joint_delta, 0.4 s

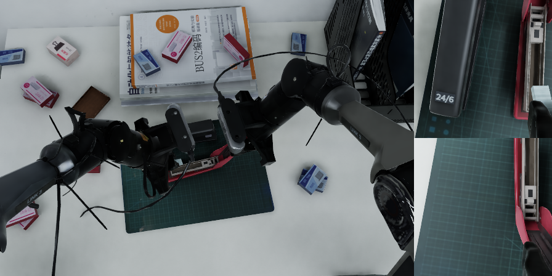R joints 22 107 -68 33 57 -104, 295 -76 92, -11 45 -89, 97 26 1, 25. L joints -34 98 -54 -27 32 58, 267 46 82, 17 -38 -91, -95 -31 -5, 10. Camera -3 -10 854, 38 -2 -93, -3 -100 0

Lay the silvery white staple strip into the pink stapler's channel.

R500500500500500500497 L500542472445516556494
